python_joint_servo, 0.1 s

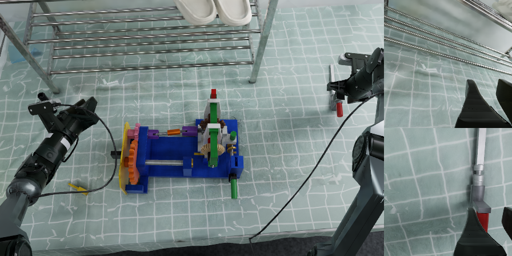R joints -21 127 -110 5 69 -13, 456 -464 71, 14 -1 -99, -17 -99 -1, 35. L joints 9 84 -37 46 -37 -67, 417 253 178, 90 -30 -32, -14 -89 44, 28. Camera -8 -1 899, 43 -1 -90, -5 -100 -1
right.servo_j([-0.371, 2.218, -1.925, 0.093, 1.203, -0.229])
right.gripper.move(0.035)
left.servo_j([0.164, 1.466, -0.649, 0.811, -0.649, -1.170])
left.gripper.move(0.028)

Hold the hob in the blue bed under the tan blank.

right.gripper.move(0.036)
left.servo_j([0.141, 1.571, -0.713, 0.464, -0.814, -0.905])
left.gripper.move(0.029)
